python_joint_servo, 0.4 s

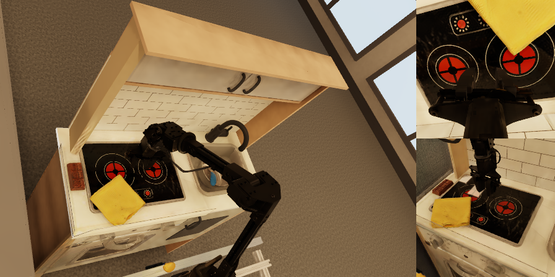R joints 10 22 12 -5 56 24, 342 46 48, -2 -7 -100, 22 97 -7, 30. Camera 1 500 790, 37 -65 -67, -32 -76 56
arm.servo_j([0.167, 0.388, 0.205, -0.080, 0.976, 0.426])
arm.gripper.move(0.030)

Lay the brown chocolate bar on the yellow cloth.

arm.servo_j([0.292, 0.403, 0.189, -0.062, 0.960, 0.479])
arm.gripper.move(0.031)
